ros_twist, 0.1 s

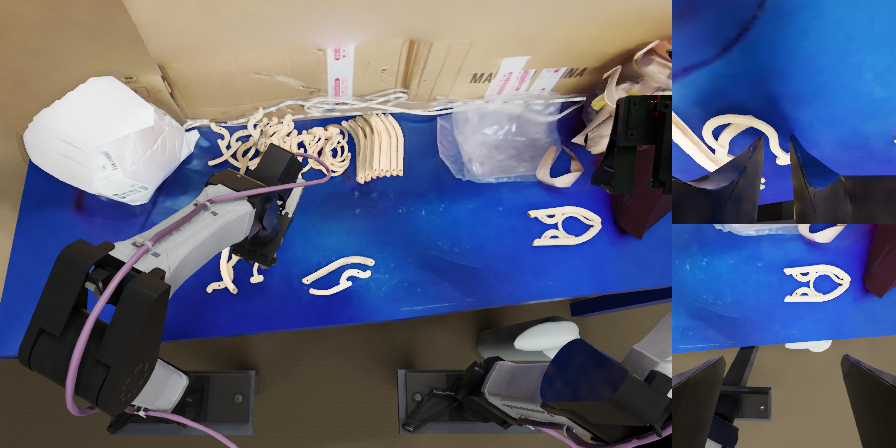R 270 -373 297, 46 3 -89, 2 -100 -2, 87. L 229 121 14, 4 3 -100, -38 -92 -4, 19. Camera 56 -13 811, 28 0 -96, 0 -100 0

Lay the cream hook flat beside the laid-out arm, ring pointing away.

right_twist: {linear: {x: 0.000, y: 0.000, z: 0.000}, angular: {x: 0.00, y: 0.00, z: 0.00}}
right_gripper: {position: 0.087}
left_twist: {linear: {x: 0.023, y: -0.017, z: 0.016}, angular: {x: 0.00, y: -0.05, z: 0.05}}
left_gripper: {position: 0.018}
